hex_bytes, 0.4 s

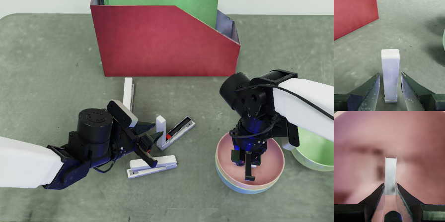R 162 629 354, -2 100 1, -15 0 -99, 11. L -30 604 418, 69 42 59, 65 0 -76, 27. Camera 691, 0 78 62, 100 0 0

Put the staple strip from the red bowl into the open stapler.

6CB75C55E8327A45DAFFF800800800800800800B5C
